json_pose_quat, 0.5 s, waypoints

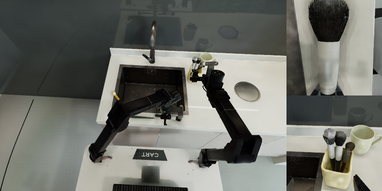R 450 -279 210, 93 4 -37, 5 -100 0, 71. L 245 -94 16, -3 -21 -98, -99 10 1, 16. Camera -143 34 912, 51 2 -86, 4 -100 0
{"right": {"position": [0.450, -0.279, 0.210], "rotation": [0.011, -0.827, -0.021, -0.562], "gripper": 0.071}, "left": {"position": [0.245, -0.094, 0.016], "rotation": [0.083, 0.668, -0.737, 0.066], "gripper": 0.016}}

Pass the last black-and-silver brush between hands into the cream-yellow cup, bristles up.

{"right": {"position": [0.434, -0.269, 0.218], "rotation": [0.037, -0.820, -0.042, -0.570]}, "left": {"position": [0.290, -0.058, 0.144], "rotation": [0.250, 0.706, -0.602, 0.276], "gripper": 0.000}}
